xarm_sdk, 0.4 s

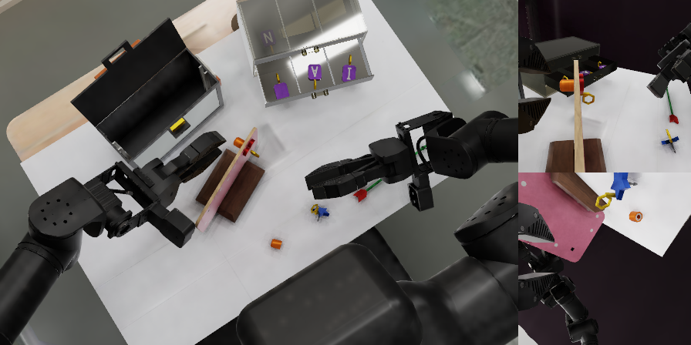R 234 -155 135, 22 97 3, -52 9 85, 39. L 394 -42 146, 16 -85 -50, -22 46 -86, 30. Camera 145 22 1338, 14 -9 -99, -54 -84 0
right.set_servo_cartesian([233.9, -155.3, 135.1, 88.0, 32.0, 166.1])
right.set_gripper_position(304)
left.set_servo_cartesian([393.8, -41.6, 145.8, -119.9, -6.9, -165.6])
left.set_gripper_position(237)

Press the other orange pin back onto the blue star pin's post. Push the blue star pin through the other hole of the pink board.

right.set_servo_cartesian([235.3, -157.4, 119.1, 94.8, 41.1, 185.2])
right.set_gripper_position(312)
left.set_servo_cartesian([393.5, -41.7, 145.9, -119.9, -6.9, -165.6])
